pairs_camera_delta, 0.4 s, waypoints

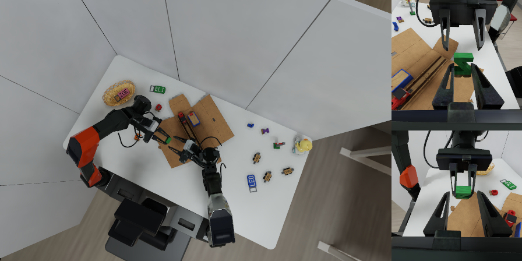R -95 52 896, -88 -44 21, 48 -83 28, 42. L -127 42 919, 79 56 26, -48 82 -31, 25. Camera 1103, 0 -20 -98

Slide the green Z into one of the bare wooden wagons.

R: position x=-11 y=-5 z=+7 rotation rx=-1.4 ry=+0.0 rz=+0.1 grip=-1 | L: position x=+0 y=+0 z=+0 rotation rx=-0.1 ry=+0.0 rz=+0.0 grip=-11
